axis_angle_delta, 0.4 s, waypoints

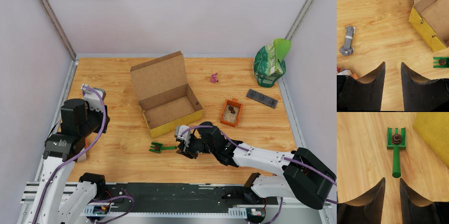R 167 -18 73, 20 83 -52, 97 -23 0, 25. L 231 263 225, 80 -20 -57, -24 -97 0, 23. Camera -162 10 956, 50 2 -87, 1 -100 -1

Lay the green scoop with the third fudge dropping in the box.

right position: 0.6 0.4 1.1; rotation: -0.88 0.47 -0.13 9.2; gripper: 2.5
left position: -0.8 5.9 0.1; rotation: 0.00 0.06 1.00 14.8; gripper: 2.4
